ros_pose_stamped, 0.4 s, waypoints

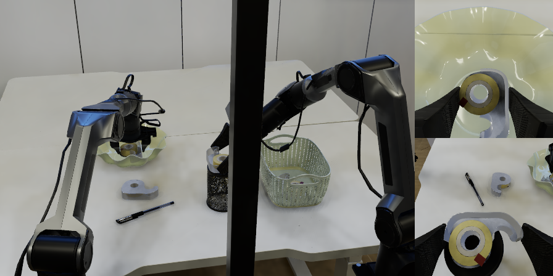R 346 -17 127, 0 77 -64, 100 1 1, 93. L 601 202 25, 48 3 -88, 6 -100 0, 61. Camera -709 145 737, 88 -11 -47, -12 -99 0
right_pose: {position: {x: 0.3457, y: -0.0171, z: 0.1265}, orientation: {x: -0.637, y: -0.643, z: -0.301, w: 0.299}}
right_gripper: {position: 0.0928}
left_pose: {position: {x: 0.6005, y: 0.2017, z: 0.0253}, orientation: {x: -0.968, y: -0.030, z: -0.248, w: 0.007}}
left_gripper: {position: 0.0607}

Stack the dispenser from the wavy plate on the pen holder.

right_pose: {position: {x: 0.3479, y: -0.0185, z: 0.1262}, orientation: {x: -0.639, y: -0.643, z: -0.302, w: 0.296}}
right_gripper: {position: 0.0837}
left_pose: {position: {x: 0.6005, y: 0.2016, z: 0.0252}, orientation: {x: -0.968, y: -0.030, z: -0.248, w: 0.006}}
left_gripper: {position: 0.0497}
